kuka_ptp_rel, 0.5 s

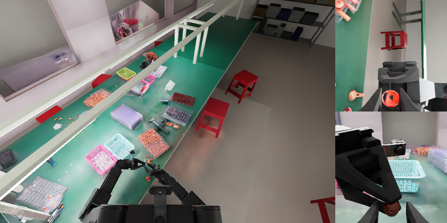R joints -11 7 46 -84 -15 16 -12, 374 128 97, 51 84 17, 86 -51 -4, 27. L joints 11 -35 -20 93 106 -1 -65, 381 146 103, 14 -94 -29, -15 -31 94, 17. Camera -76 -22 1215, 66 -1 -75, 1 -100 1

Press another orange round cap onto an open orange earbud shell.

R: PTP_REL {A1 0.36, A2 -0.15, A3 -0.26, A4 -0.28, A5 -0.45, A6 -0.26, A7 0.61}
R: GRIP(15.7)
L: PTP_REL {A1 0.00, A2 0.02, A3 0.00, A4 0.00, A5 0.00, A6 0.03, A7 0.07}
L: GRIP(12.8)
